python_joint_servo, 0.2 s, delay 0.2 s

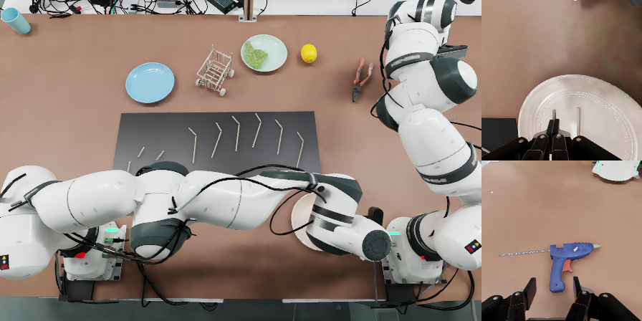R joints -145 -73 112 -77 37 76 133, 527 -658 93, -66 -15 -74, -22 98 0, 54. L joints -82 68 -21 -49 43 111 -11, 73 -272 47, 35 -4 -93, -93 11 -36, 3. Camera -105 33 1017, 36 0 -93, 1 -100 0
right.servo_j([-2.533, -1.276, 1.954, -1.343, 0.643, 1.333, 2.319])
right.gripper.move(0.054)
left.servo_j([-1.432, 1.191, -0.368, -0.856, 0.755, 1.944, -0.187])
left.gripper.move(0.003)

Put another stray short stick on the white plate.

left.servo_j([-1.430, 1.210, -0.368, -0.860, 0.761, 1.963, -0.197])
left.gripper.move(0.000)
